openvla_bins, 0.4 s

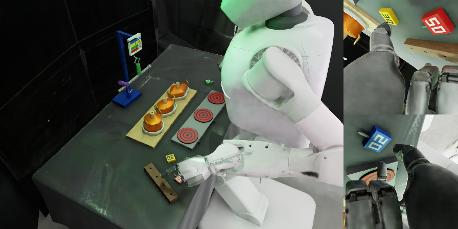R 304 -155 1380, 12 89 44, 95 -23 22, 25, tips -44 -79 198, -41 -111 196, -24 -79 95, -4 -82 90, 15 -87 80. L 19 210 988, -37 33 87, -74 47 -49, 88, tips -59 49 197, -59 154 196, -25 78 98, -4 80 93, 15 85 83. Camera 870, -2 -73 -68

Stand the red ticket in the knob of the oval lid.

130 129 128 126 130 128 76 128 128 128 128 128 128 128 128 128 128 128 128 128 128 128 128 128 128 128 128 128 244 128 128 128 128 128 128 128 128 128 128 128 128 128 128 128
